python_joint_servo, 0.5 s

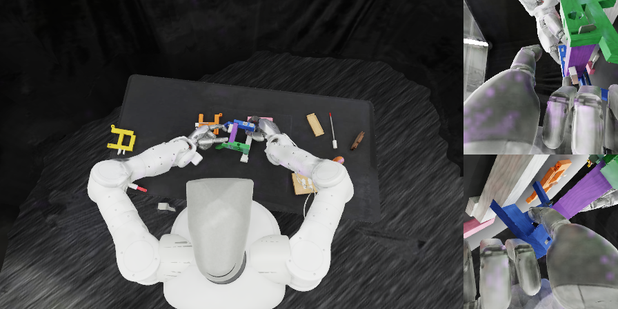R joints 72 -28 -32 65 -34 -35 12, 554 -79 60, 22 75 -62, -95 30 3, 9, tips -39 -87 194, -40 -102 194, -24 -78 98, -3 -82 92, 18 -87 80. L joints 81 -38 -34 83 -5 -10 17, 487 19 122, -3 -98 -21, 81 10 -58, 56, tips -51 61 200, -51 129 200, -25 75 101, -5 78 96, 15 80 86. Camera 42 -27 1288, 30 1 -96, 2 -100 -1
right.servo_j([1.263, -0.496, -0.556, 1.132, -0.592, -0.603, 0.209])
right.gripper.move(0.009)
right.move_thumb(-0.039, -0.087, 0.194)
right.move_index(-0.040, -0.102, 0.194)
right.move_middle(-0.024, -0.078, 0.098)
right.move_ring(-0.003, -0.082, 0.092)
right.move_little(0.018, -0.087, 0.080)
left.servo_j([1.416, -0.663, -0.600, 1.448, -0.084, -0.174, 0.295])
left.gripper.move(0.056)
left.move_thumb(-0.051, 0.061, 0.200)
left.move_index(-0.051, 0.129, 0.200)
left.move_middle(-0.025, 0.075, 0.101)
left.move_ring(-0.005, 0.078, 0.096)
left.move_little(0.015, 0.080, 0.086)

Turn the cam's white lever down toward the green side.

right.servo_j([1.263, -0.496, -0.556, 1.134, -0.592, -0.605, 0.207])
right.gripper.move(0.000)
right.move_thumb(-0.040, -0.086, 0.194)
left.servo_j([1.429, -0.679, -0.601, 1.454, -0.088, -0.162, 0.295])
left.gripper.move(0.058)
left.move_little(0.015, 0.081, 0.086)
